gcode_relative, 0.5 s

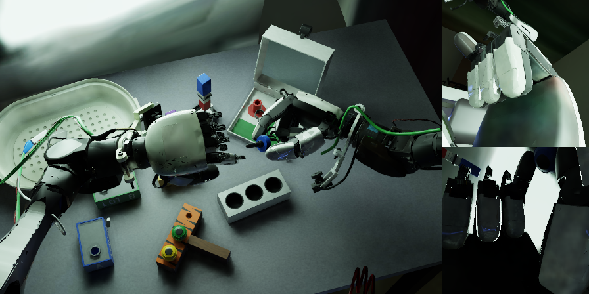R 405 -75 178, -5 91 42, -97 -14 20, 26, tips 42 99 68, 45 47 73, 24 75 5, 38 73 -10, 51 70 -25. L 374 15 212, -47 -51 -72, -16 -75 64, 23, tips 35 -94 74, 37 -45 76, 22 -73 12, 37 -72 -1, 51 -71 -14. Camera -18 164 1008, 46 -17 -87, -35 -94 0

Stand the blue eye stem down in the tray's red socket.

T1 G91 G1 X27.7 Y-10.6 Z-13.6 A-17.4 B-8.9 C5.7 S8.7
T2 G91 G1 X-15.7 Y38.7 Z-46.1 A4.0 B-19.8 C-4.4 S41.1
T2 M100 (thumb) -0.3 -3.5 0.9
T2 M100 (index) -0.3 4.3 1.4
